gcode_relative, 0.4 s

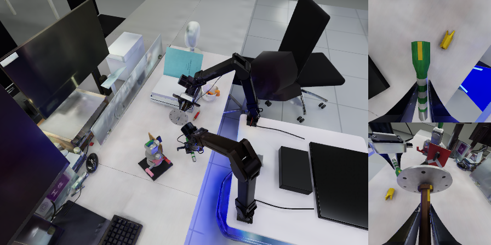R 419 -138 108, 17 89 -42, 97 -8 23, 18. L 309 57 59, 20 -27 -94, -88 -47 -5, 18. Camera 201 627 1023, 16 -60 -79, -97 -26 0

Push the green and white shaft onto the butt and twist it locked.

T1 G91 G1 X0.0 Y0.0 Z0.0 A0.0 B0.0 C0.0 S0.0
T2 G91 G1 X-7.7 Y34.2 Z47.2 A2.9 B-21.5 C-11.7 S0.0
